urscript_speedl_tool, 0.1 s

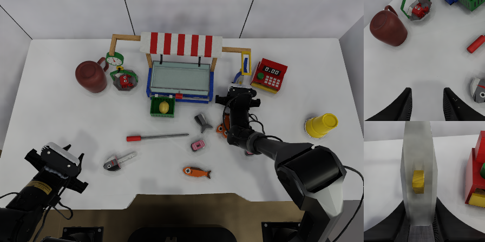R 190 730 366, 8 37 93, 100 1 -9, 20. L -274 588 105, 9 70 70, 76 41 -50, 31. Camera 757, 0 95 31, 100 0 0

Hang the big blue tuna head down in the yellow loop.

speedl(in_tool([0.000, 0.000, 0.000, 0.00, 0.00, 0.00]), a=5) # right
rq_move(220) # right
speedl(in_tool([0.000, 0.000, 0.000, 0.00, 0.00, 0.00]), a=5) # left
rq_move(174) # left
